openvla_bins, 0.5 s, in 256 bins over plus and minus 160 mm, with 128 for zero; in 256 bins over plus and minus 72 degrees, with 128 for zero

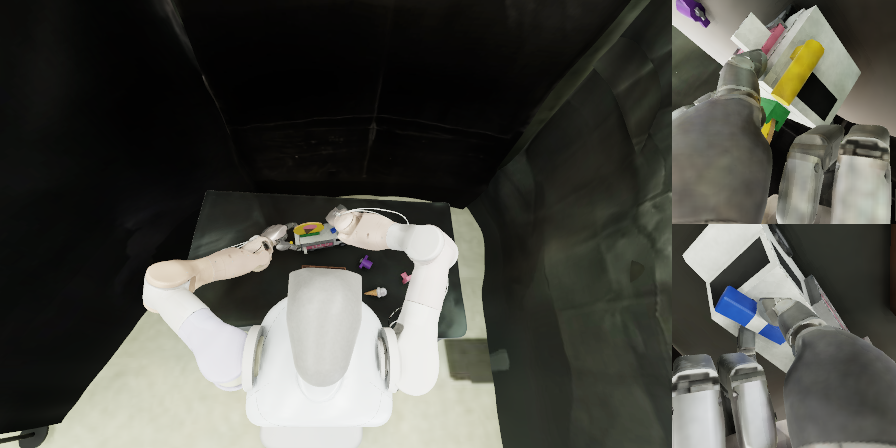R 8 20 1222, 17 37 91, 36 84 -41, 14, tips -41 -86 195, -41 -109 196, -22 -78 98, -3 -80 91, 16 -86 80. L -172 65 1230, 57 28 77, -17 -88 44, 73, tips -54 57 198, -54 146 198, -25 79 97, -3 80 94, 15 86 83. Camera 1219, 2 -44 -90

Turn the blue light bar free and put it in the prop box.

128 128 127 127 136 144 0 128 128 128 128 128 128 128 128 128 128 128 128 128 128 128 128 128 128 128 128 128 141 128 128 128 128 128 128 128 128 128 128 128 128 128 128 128
